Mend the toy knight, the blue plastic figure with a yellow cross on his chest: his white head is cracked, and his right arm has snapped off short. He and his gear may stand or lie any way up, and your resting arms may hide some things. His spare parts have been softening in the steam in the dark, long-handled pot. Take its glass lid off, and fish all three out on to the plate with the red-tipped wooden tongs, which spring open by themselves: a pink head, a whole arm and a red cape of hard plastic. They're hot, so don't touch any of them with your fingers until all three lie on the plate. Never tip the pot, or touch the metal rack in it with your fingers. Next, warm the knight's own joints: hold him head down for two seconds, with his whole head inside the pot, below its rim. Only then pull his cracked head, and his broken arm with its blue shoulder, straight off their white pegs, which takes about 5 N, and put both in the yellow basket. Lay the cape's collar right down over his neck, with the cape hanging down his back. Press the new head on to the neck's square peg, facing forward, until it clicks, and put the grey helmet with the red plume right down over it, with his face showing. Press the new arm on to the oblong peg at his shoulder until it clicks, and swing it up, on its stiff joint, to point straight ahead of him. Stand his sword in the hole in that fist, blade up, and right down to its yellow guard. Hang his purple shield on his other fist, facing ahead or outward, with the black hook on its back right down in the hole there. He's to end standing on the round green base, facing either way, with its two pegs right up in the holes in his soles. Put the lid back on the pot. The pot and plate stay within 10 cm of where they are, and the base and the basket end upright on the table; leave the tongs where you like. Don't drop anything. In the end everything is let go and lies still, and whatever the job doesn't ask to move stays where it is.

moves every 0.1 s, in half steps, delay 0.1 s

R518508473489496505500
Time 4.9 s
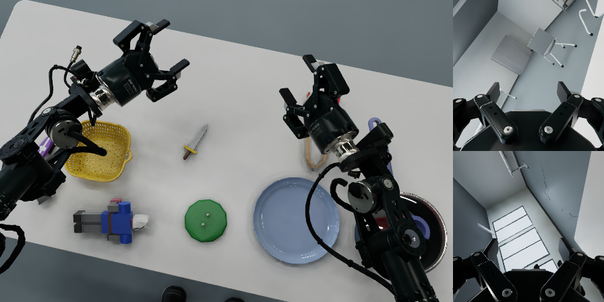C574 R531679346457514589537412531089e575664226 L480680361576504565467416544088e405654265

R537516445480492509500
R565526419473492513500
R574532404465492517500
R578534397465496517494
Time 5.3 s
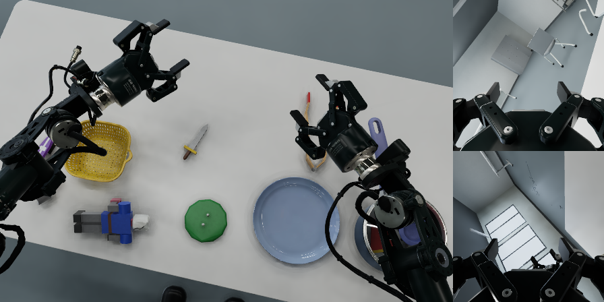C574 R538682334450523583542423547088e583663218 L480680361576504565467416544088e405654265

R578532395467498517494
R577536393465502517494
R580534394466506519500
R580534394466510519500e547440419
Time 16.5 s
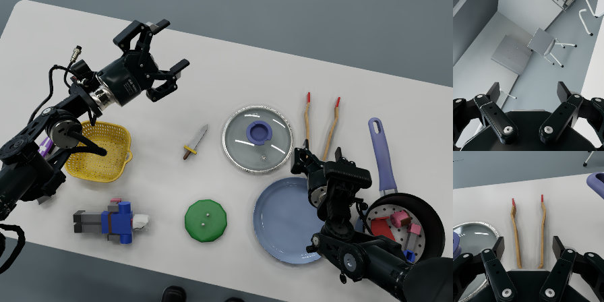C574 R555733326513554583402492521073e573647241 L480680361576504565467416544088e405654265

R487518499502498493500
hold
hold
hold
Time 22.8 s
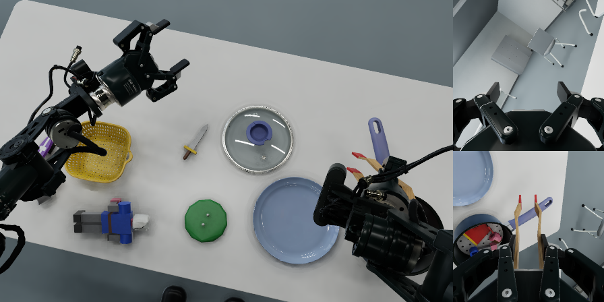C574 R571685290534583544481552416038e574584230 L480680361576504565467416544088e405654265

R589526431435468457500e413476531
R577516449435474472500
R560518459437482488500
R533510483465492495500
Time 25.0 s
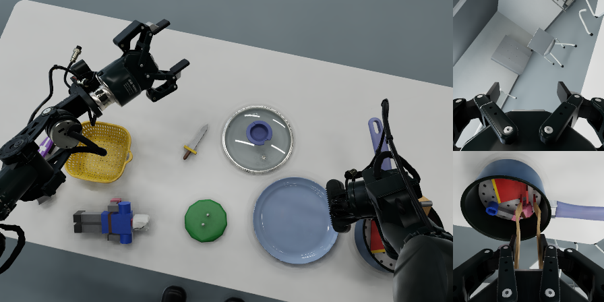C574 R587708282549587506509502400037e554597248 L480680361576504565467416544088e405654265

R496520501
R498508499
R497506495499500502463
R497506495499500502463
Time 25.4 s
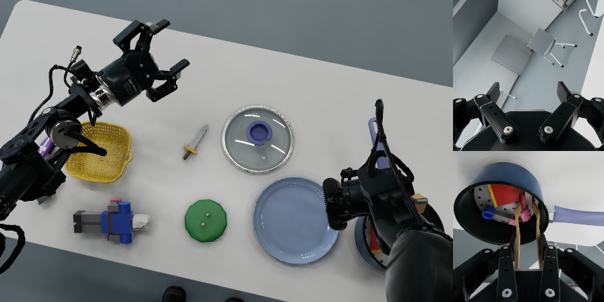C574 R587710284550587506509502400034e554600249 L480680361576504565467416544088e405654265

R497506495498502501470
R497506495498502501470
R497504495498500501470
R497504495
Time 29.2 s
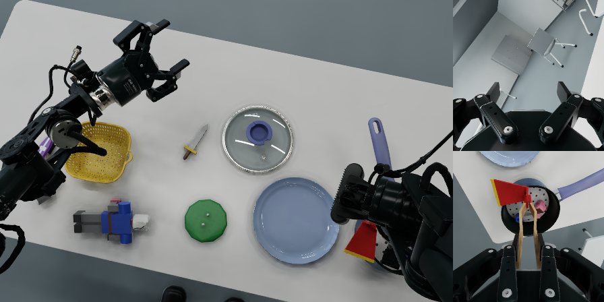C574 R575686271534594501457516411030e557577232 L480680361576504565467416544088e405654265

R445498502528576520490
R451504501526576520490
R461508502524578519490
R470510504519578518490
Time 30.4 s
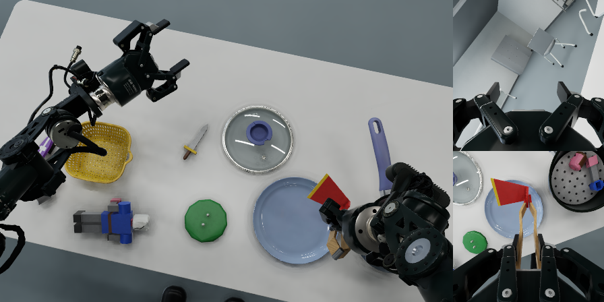C574 R551692272496600508426491567030e553575231 L480680361576504565467416544088e405654265

R474530495494580531490
R471532493492578533490
R471536491489578536490
R469538494487576537490
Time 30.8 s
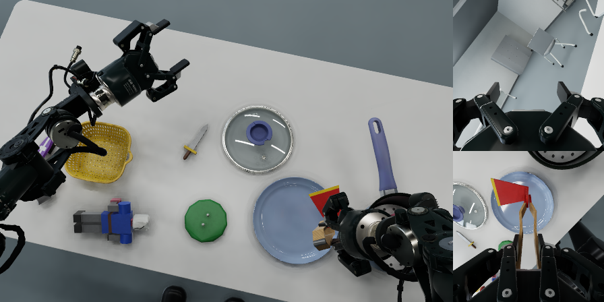C574 R546697271479597512479484596030e561579233 L480680361576504565467416544088e405654265

R470544496487576538490
R470546496488574540490e576560505
R477552492488558534490e566564507
R484554494490542525490
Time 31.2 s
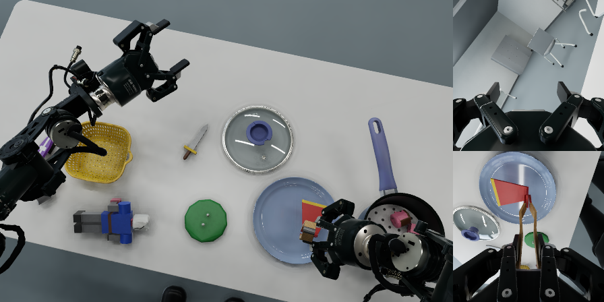C574 R539705272461590521533493594030e572588235 L480680361576504565467416544088e405654265

R490534494493520512490
R497512495497506505490
hold
hold
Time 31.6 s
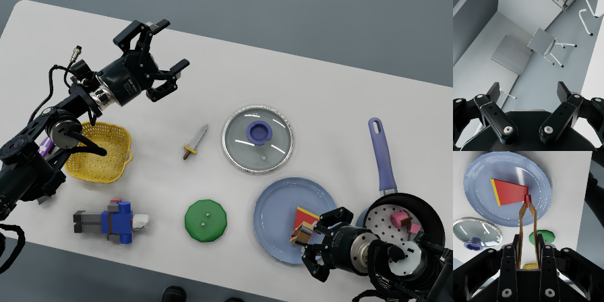C574 R538711271457587523546499589030e576595237 L480680361576504565467416544088e405654265

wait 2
R500516500501500498490
R500530500505500497490
R499532496
R498524494
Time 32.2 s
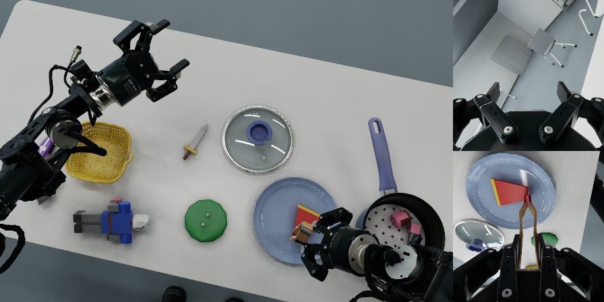C574 R538714272458587526546496588030e576597238 L480680361576504565467416544088e405654265

R498512499
R498504499
R498502501500500500514
R500502500500500500507
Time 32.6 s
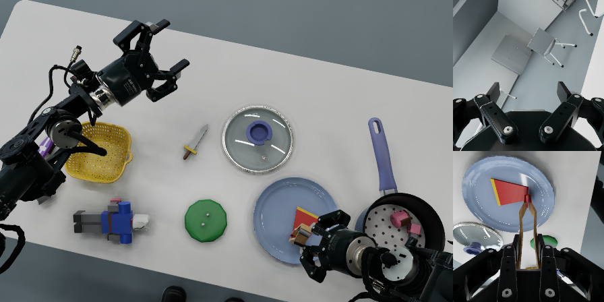C574 R538716271458587526546496588031e576599239 L480680361576504565467416544088e405654265

R500500500500498500505
hold
hold
hold
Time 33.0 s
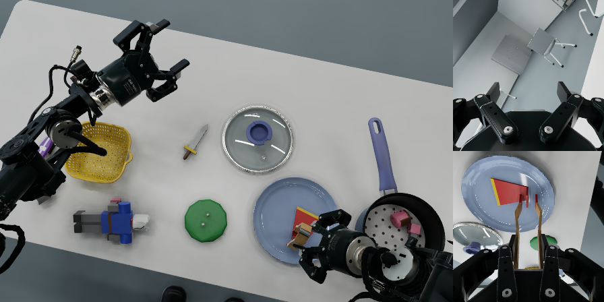C574 R538716271458587525546496589039e576598239 L480680361576504565467416544088e405654265

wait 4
R498474499
R498448499
R518422504500510500500
R539408508500518500500
R570406515502530501500
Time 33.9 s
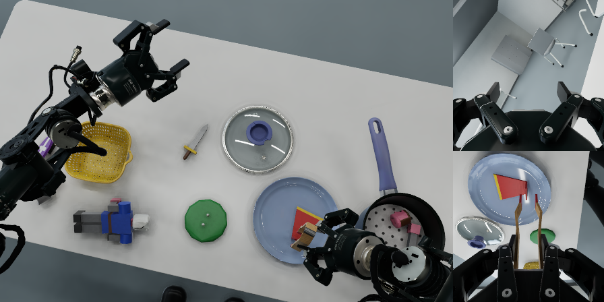C574 R540706270459588525549498587039e578591232 L480680361576504565467416544088e405654265

R592412519505538503500e550458392
R607428521503544505504e552480393
R611438522504546507500
R622458524503548505500
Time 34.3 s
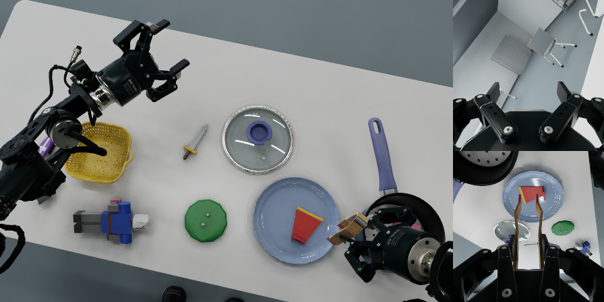C574 R559691273466587535570499572042e585583214 L480680361576504565467416544088e405654265

R624474523503548503500
R623498519503548503500
R618516516501546504500e534536479
R593528509499536504500e528536490
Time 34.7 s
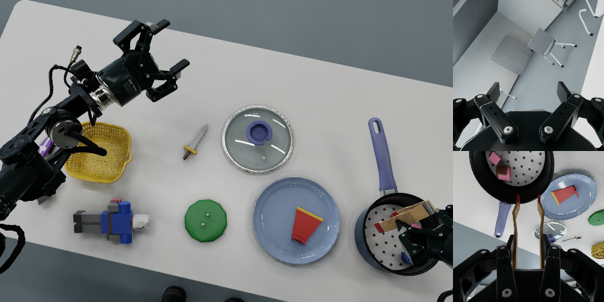C574 R584687277477586546589499545044e590585205 L480680361576504565467416544088e405654265

R567530505501528504500
R533520500501514502500
R512508497
hold
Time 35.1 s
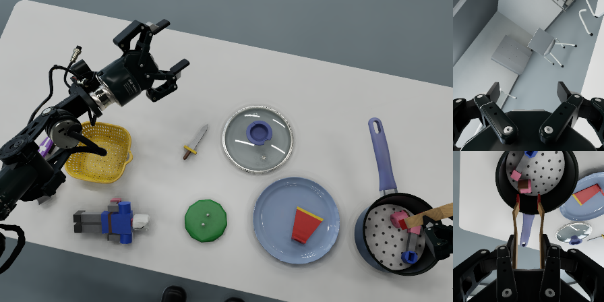C574 R595691278483585549595501531044e594589204 L480680361576504565467416544088e405654265

hold
hold
R502526508501502498500
R502550514
R502568506
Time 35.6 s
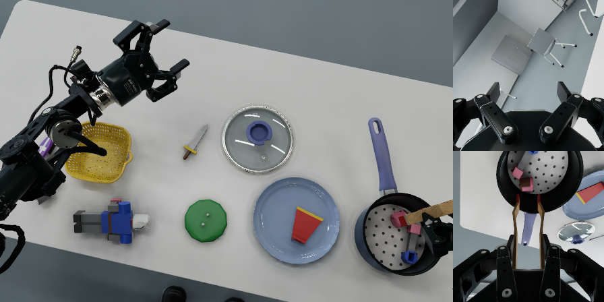C574 R595693280484584551595499530044e594591206 L480680361576504565467416544088e405654265

R504568501
R503556497
R501542498
R502532499
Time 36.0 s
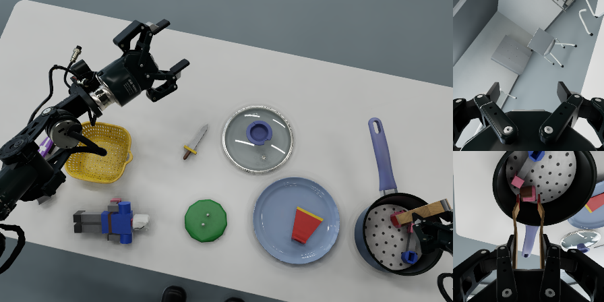C574 R596704281485585551595499530044e595597214 L480680361576504565467416544088e405654265

R502528501
R500518500
R499508498
R500502500501500498460
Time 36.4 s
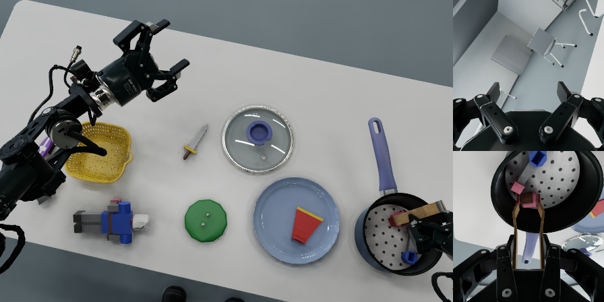C574 R596709281485585550595499530044e595599217 L480680361576504565467416544088e405654265

R498502501501500498460
R498502499500500500460
R499502498498500501460
R499502498498500501460
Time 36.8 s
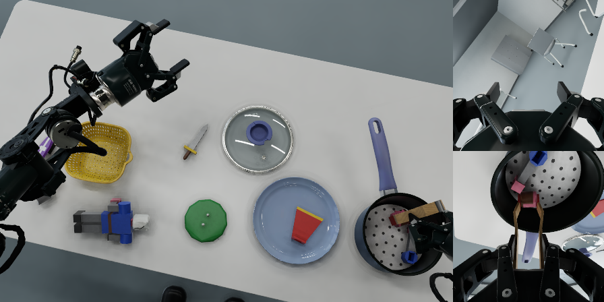C574 R596709281485585551595499530041e595599217 L480680361576504565467416544088e405654265

hold
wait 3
R499482496
R498464494
R498432499
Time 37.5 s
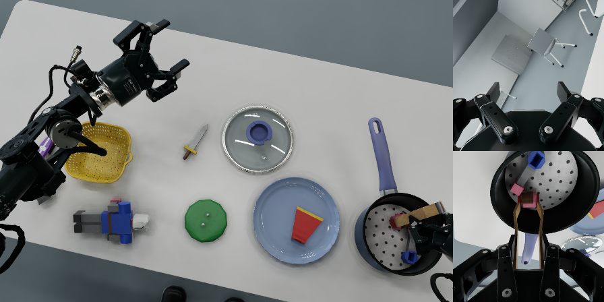C574 R596707280485586549595499530041e595598215 L480680361576504565467416544088e405654265

R496414499
R477408516527496499490
R462412529545490497490
R431432537566482501490e533538415
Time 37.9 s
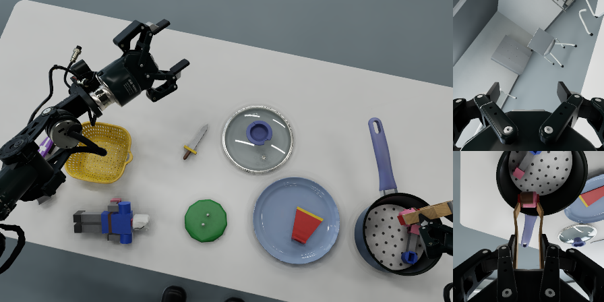C574 R594693280486581556594494532041e595592205 L480680361576504565467416544088e405654265

R411448546583474503490e534558466
R387478528580472514490
R374506510573468518490
R355532493560466525490e509636605
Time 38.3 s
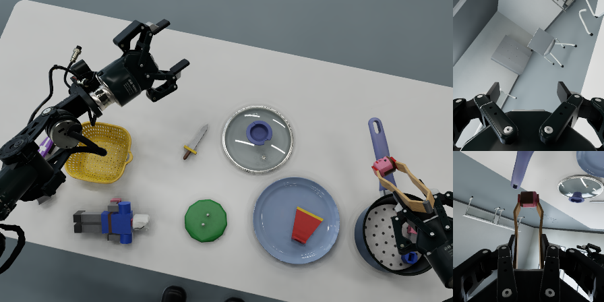C574 R577681290472539587587473540041e600602202 L480680361576504565467416544088e405654265

R340548480550464534490e509678564
R339564462534470543490e505694511
R346574450522478544490e492698479
R367592427501494543490e484680448
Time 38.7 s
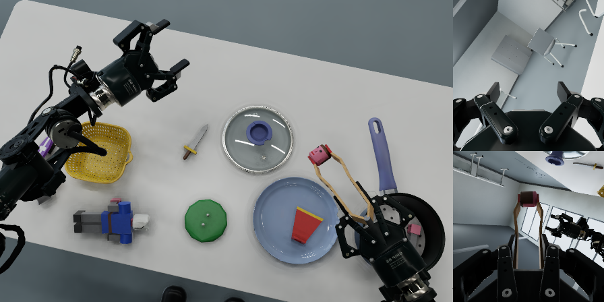C574 R550686288449507586582473551041e601626212 L480680361576504565467416544088e405654265

R390604413484506540490e473656429
R441612400465528524490
R484608399453542508490
R508588421461536502490
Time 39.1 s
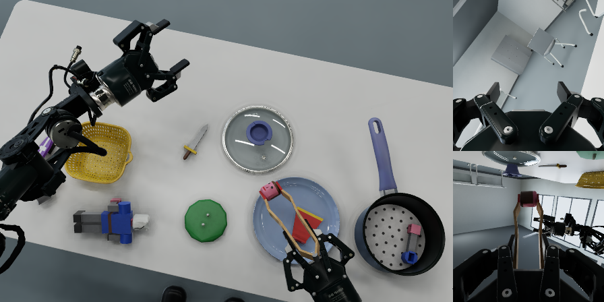C574 R533705273457509590590494544041e597653199 L480680361576504565467416544088e405654265

R513572447475524498490
R510538477489512499490
R504512491
hold
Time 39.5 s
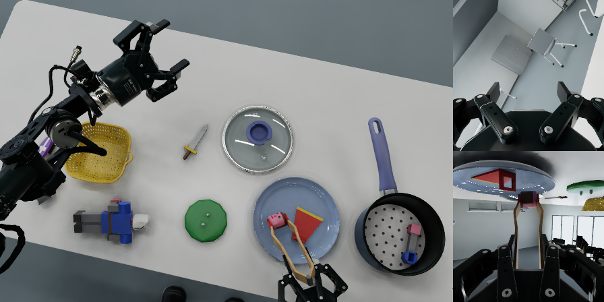C574 R534717264470523593595500531041e593659185 L480680361576504565467416544088e405654265

R501496504
R501496504
R501496502
R499498502
hold
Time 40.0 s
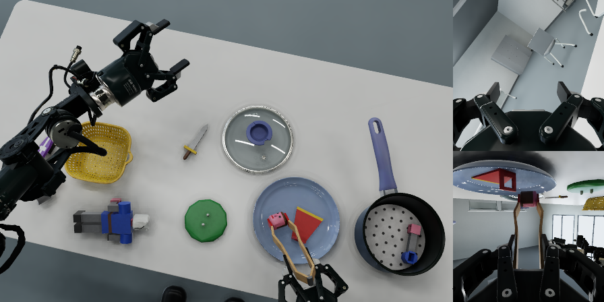C574 R534717264470523593595500530041e593659185 L480680361576504565467416544088e405654265

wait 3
R501508504493500498490
R500518506484502496490
R499518504489500497490
R498514501e488510472
R501510498e487510468
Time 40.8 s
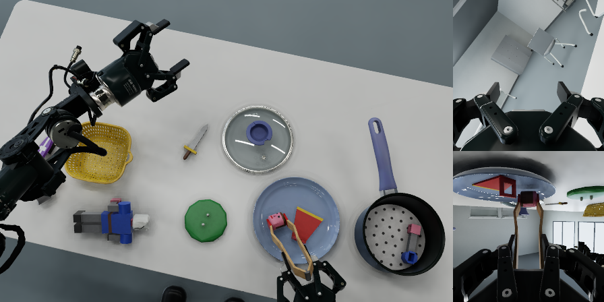C574 R534719266471529591595500531041e594659185 L480680361576504565467416544088e405654265

R502510491
R499504496498502501514
R499502498500500500506
R499502498500500500505
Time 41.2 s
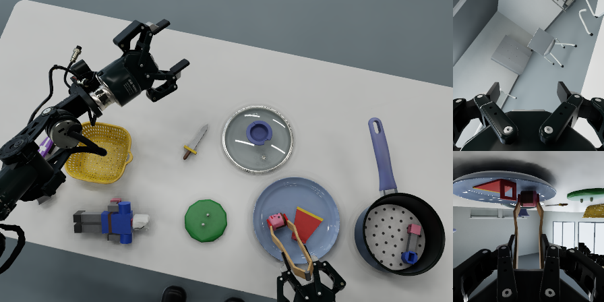C574 R534720265471529591595500530045e592660182 L480680361576504565467416544088e405654265

hold
hold
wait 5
R506482482
R510462466
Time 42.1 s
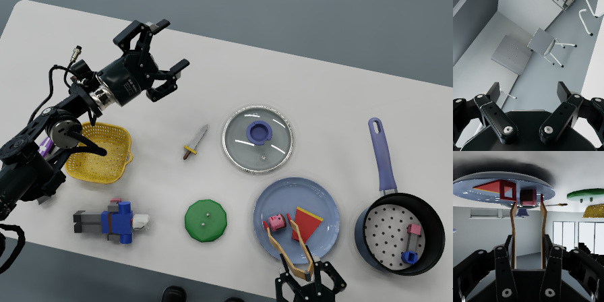C574 R534720265471529591595500530049e593659181 L480680361576504565467416544088e405654265

R527434462499494513500
R540416465500486525500e543402468
R569412471497476521495e550362487
R588418473490470515505
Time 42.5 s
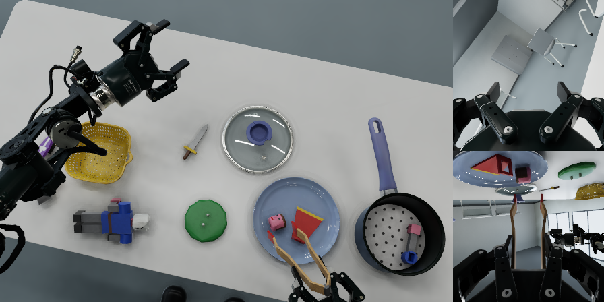C574 R539706258461525589592513537049e599644177 L480680361576504565467416544088e405654265

R612434487480482493490
R627448495473496474495
R628456506467516469500
R627456518468532471500
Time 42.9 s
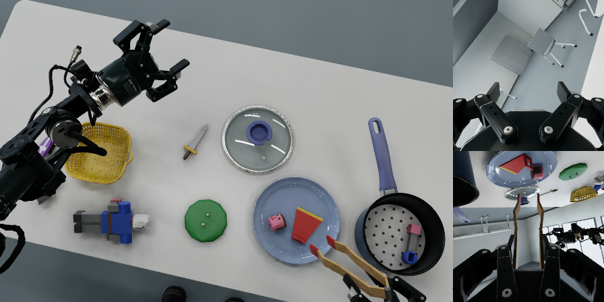C574 R561695255457541580590517540042e603613179 L480680361576504565467416544088e405654265

R620452524470544481500
R619450529474552486500
R615472528475558500500
R610494525478562512500
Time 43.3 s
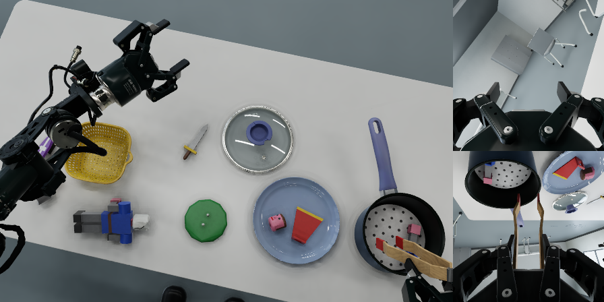C574 R587688259490563577599513502042e596593179 L480680361576504565467416544088e405654265

R581516518485546514500
R551528511491528513500
R524522504496512507500
R505504505
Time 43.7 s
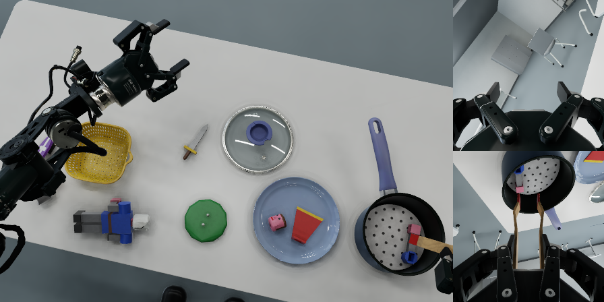C574 R602692261506571570594520472042e597595178 L480680361576504565467416544088e405654265

R499498504
R499498504
hold
hold
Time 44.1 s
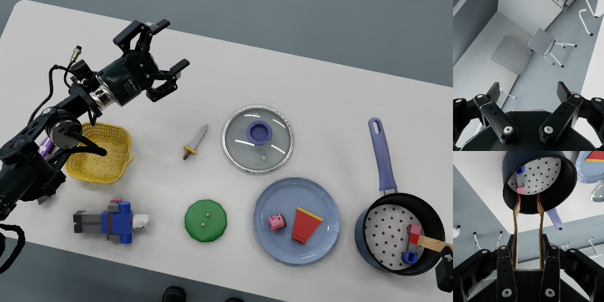C574 R602692262506571570594521471043e598597178 L480680361576504565467416544088e405654265

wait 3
R494522502499502488500
R486546504498504476500
R470560504497502480500
R469560502495500483500
R480548501497500490500
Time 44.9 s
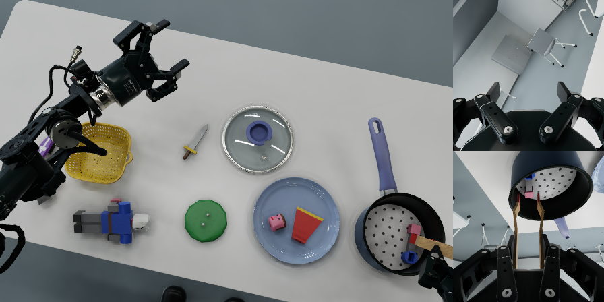C574 R601700262519570568595504470043e602606179 L480680361576504565467416544088e405654265

R485538498498500499500
R499530496
R501528496
R501520496
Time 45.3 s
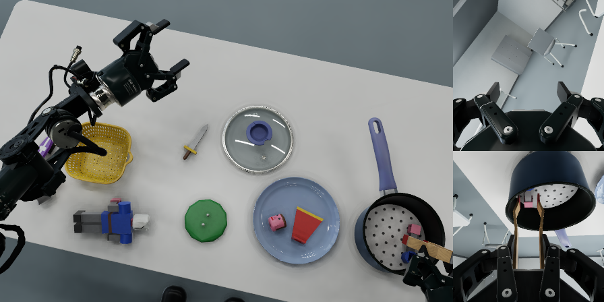C574 R599707263521570568595500470043e604615181 L480680361576504565467416544088e405654265

R499510496
R499502498500500500460
R499502496500500500460
R499502496500500500467
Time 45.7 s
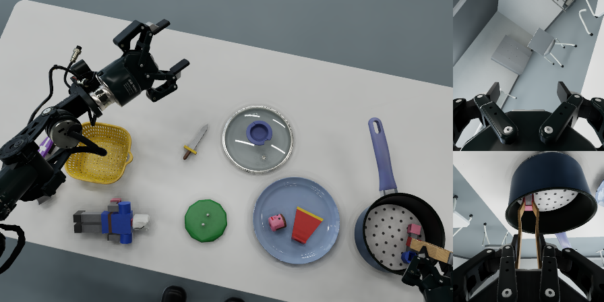C574 R599709263521571568595500470033e604617181 L480680361576504565467416544088e405654265

R499502496500500500467
R499502498500500500467
hold
hold
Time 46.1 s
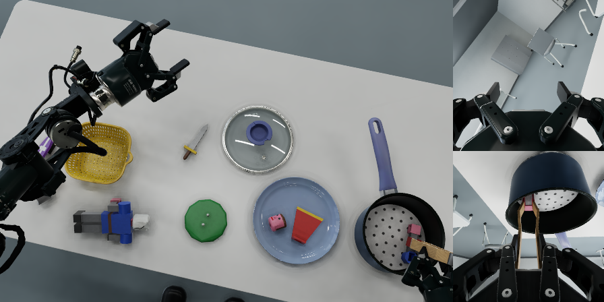C574 R599709263521570568595500470033e604616181 L480680361576504565467416544088e405654265

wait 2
R498482499
R496464501501500502490
R509434504504500515490
R520414505507500527490
R523412510509482510490
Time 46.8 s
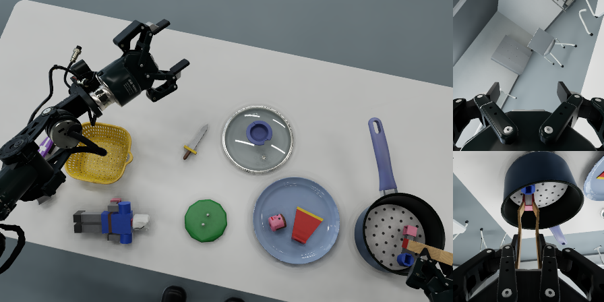C574 R598702262513572568595511469033e602608180 L480680361576504565467416544088e405654265

R508424514511464495490
R481452515512442476490
R465468517514428459490
R452482515515426457490
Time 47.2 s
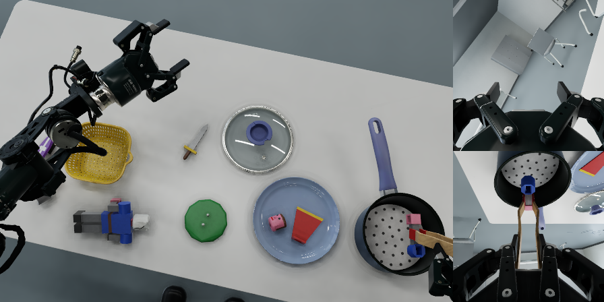C574 R596689264495567574600504503033e597595179 L480680361576504565467416544088e405654265

R448484516517426456490
R443492513519428456490
R443494511522428457490
R442498507524428457490
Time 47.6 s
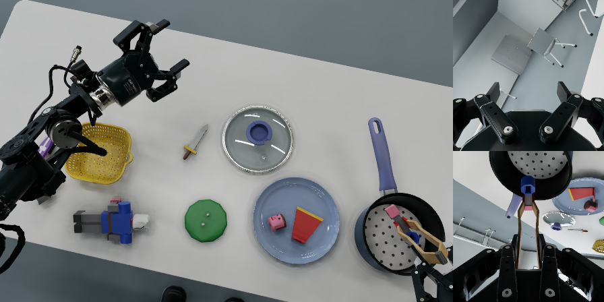C574 R584687266475563574579470553033e598597179 L480680361576504565467416544088e405654265

R444502507526428456490
R445504504528430456490
R447508504528430456490
R449514503529432453490
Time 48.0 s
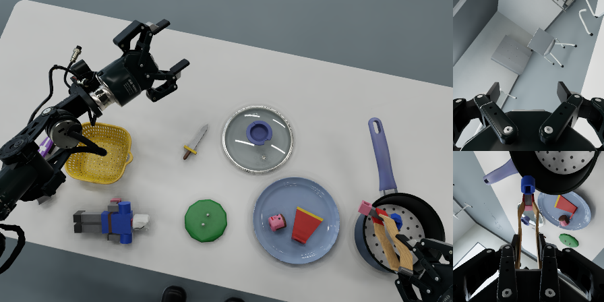C574 R573690266458562566528439575033e601603179 L480680361576504565467416544088e405654265

R452516505531432454490
R453520504533432454490
R456524505533434454490
R459530509535436452490
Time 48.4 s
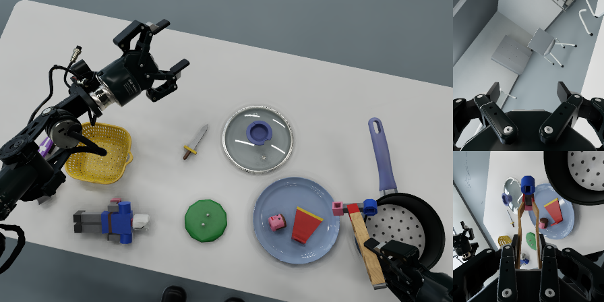C574 R563695264450566556467426558033e603612180 L480680361576504565467416544088e405654265

R461530510537436451490
R462532512539438452490
R465536515539440452490
R467540515539440451490
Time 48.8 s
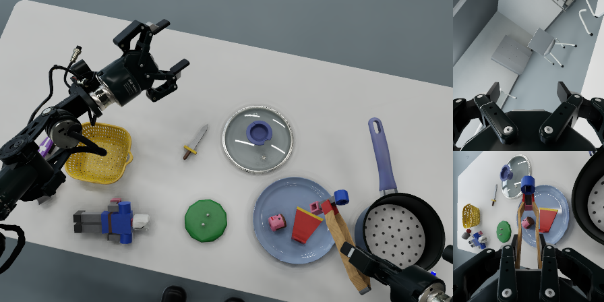C574 R557704265452572550422438513033e605622183 L480680361576504565467416544088e405654265

R470540520541440450490
R471542524543444449490
R472544528544444449490
R475544523535456462490
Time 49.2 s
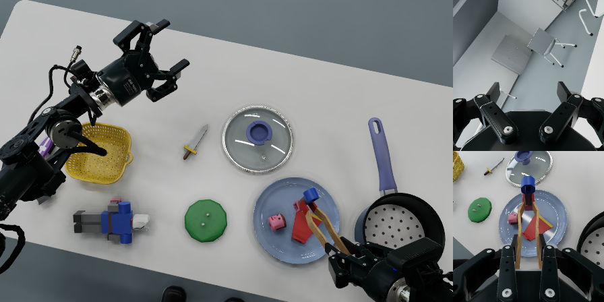C574 R552714268459575552410477462033e604631187 L480680361576504565467416544088e405654265

R483546521526470473490
R491528513513486486490
R494506508
R502496508
